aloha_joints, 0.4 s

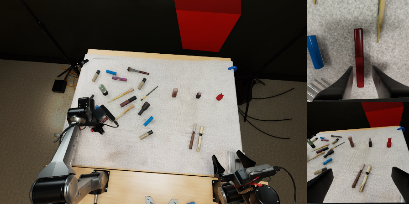R joints 16 -1 -30 60 -3 -7, 135 -234 231, 86 29 -42, 25 -96 -16, 100. L joints 10 83 -45 53 -2 40, 257 338 35, 7 2 -100, -67 -74 -6, 32. Camera 80 47 904, 35 2 -94, 8 -100 1
[0.175, 1.450, -0.785, 0.918, -0.026, 0.707, 0.32, 0.286, -0.025, -0.519, 1.049, -0.051, -0.119, 1.00]

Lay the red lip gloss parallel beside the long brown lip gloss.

[0.170, 1.525, -0.821, 0.910, -0.027, 0.710, 0.33, 0.286, -0.025, -0.519, 1.049, -0.051, -0.119, 1.00]
